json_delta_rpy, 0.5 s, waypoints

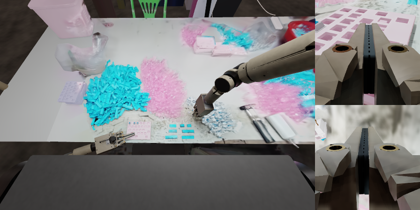R 384 -219 29, 0 0 -100, -100 -4 0, 0. L 269 147 24, 36 -91 -20, -93 -37 0, 0. Base. Head 0 66. Camera 172 1 640, 41 0 -91, 0 -100 -1

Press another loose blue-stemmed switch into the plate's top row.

{"right": {"position": {"x": 0.5, "y": -5.3, "z": 9.9}, "rotation": {"roll": 5.8, "pitch": 0.2, "yaw": 0.3}, "grip": 0.30}, "left": {"rotation": {"roll": 0.0, "pitch": 0.1, "yaw": 0.0}}, "base": {"forward": 0.1, "left": 0.0, "turn_left": 0.0}}
